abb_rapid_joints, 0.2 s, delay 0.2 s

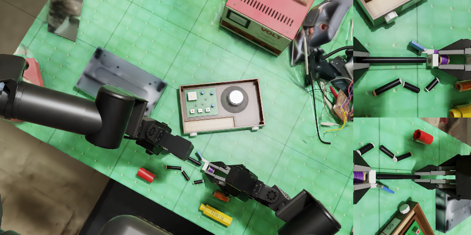R joints -27 -45 81 -90 -19 0 27, 269 -43 26, 0 77 -64, 100 1 0, 17. L joints -42 48 -92 -111 19 44 -21, 268 100 20, 0 -38 -93, -100 0 0, 10. Camera 202 35 1059, 14 8 -99, 48 -88 0
T_ROB_R: MoveAbsJ [-27.3,-45.3,81.2,-89.7,-19.5,0.2,27.0], vmax, fine, tool0;
T_ROB_R: g_MoveTo 17.3;
T_ROB_L: MoveAbsJ [-41.6,47.7,-92.4,-111.3,19.5,43.9,-21.2], vmax, fine, tool0;
T_ROB_L: g_MoveTo 9.7;

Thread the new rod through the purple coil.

T_ROB_R: MoveAbsJ [-27.0,-45.2,81.2,-89.9,-19.5,0.4,26.3], vmax, fine, tool0;
T_ROB_R: g_MoveTo 0.0;
T_ROB_L: MoveAbsJ [-41.2,46.9,-91.9,-110.8,20.3,44.1,-20.9], vmax, fine, tool0;
T_ROB_L: g_MoveTo 0.0;
